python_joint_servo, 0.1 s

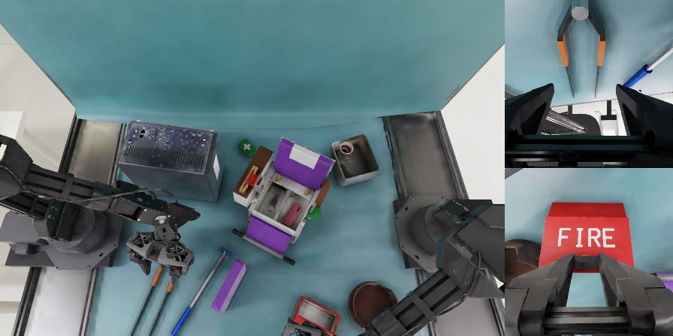R joints 38 26 -8 -5 86 -28, -241 -122 112, 22 -12 -97, 43 90 -2, 22. L joints -2 -1 48 -37 59 -48, -115 241 67, -49 15 -86, -33 -95 2, 64. Camera -189 14 860, 42 1 -91, 1 -100 0
right.servo_j([0.656, 0.448, -0.140, -0.085, 1.504, -0.491])
right.gripper.move(0.022)
left.servo_j([-0.032, -0.022, 0.835, -0.651, 1.025, -0.831])
left.gripper.move(0.064)

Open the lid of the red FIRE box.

right.servo_j([0.699, 0.636, -0.428, -0.165, 1.757, -0.455])
right.gripper.move(0.017)
left.servo_j([-0.028, -0.011, 0.841, -0.658, 1.028, -0.833])
left.gripper.move(0.065)
